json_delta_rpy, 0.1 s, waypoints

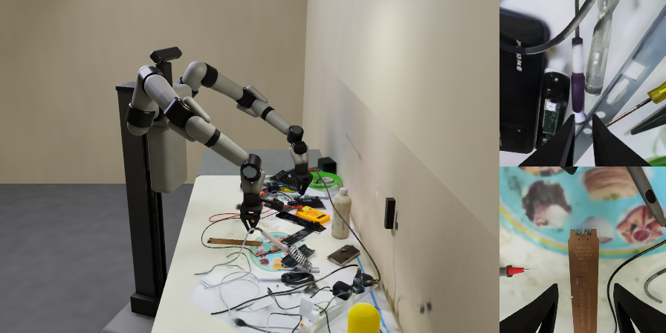R 419 -199 65, 0 0 -100, 22 -98 0, 47. L 480 240 32, 3 4 -100, -62 79 2, 15. Camera 938 -1578 827, -34 88 -34, 93 36 0

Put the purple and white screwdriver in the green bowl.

{"right": {"position": {"x": -0.1, "y": 0.1, "z": -0.2}, "rotation": {"roll": 0.2, "pitch": -0.2, "yaw": 0.0}, "grip": 0.53}, "left": {"position": {"x": 0.0, "y": -3.1, "z": -1.2}, "rotation": {"roll": -1.0, "pitch": 0.3, "yaw": -0.7}, "grip": 0.17}}
